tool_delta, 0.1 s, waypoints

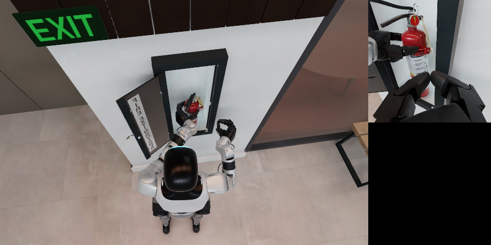R 161 990 547, -57 19 80, 81 1 58, 0, tips -10 85 128, -8 91 124, -48 46 59. L 22 992 649, 58 18 79, -80 -4 60, 72, tips 8 41 127, 11 128 136, 45 45 60. Camera 1946, -2 87 48, 100 2 0

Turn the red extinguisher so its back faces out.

R500500500500500500500t500500500i500500500 L496507500497499500478t500500500i500500500
